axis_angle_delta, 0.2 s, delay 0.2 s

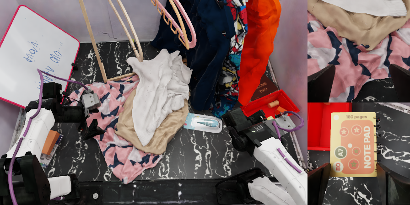R 180 -358 121, 44 -71 -55, -89 -43 -16, 75. L 245 214 127, 26 -78 -57, -95 -32 2, 90. Camera -173 8 957, 51 0 -86, -2 -100 -1

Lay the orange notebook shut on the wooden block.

right position: -0.9 3.9 5.3; rotation: 0.07 0.34 0.94 22.8; gripper: 6.2
left position: -1.2 -7.4 3.1; rotation: -0.38 -0.20 -0.90 21.4; gripper: 9.1
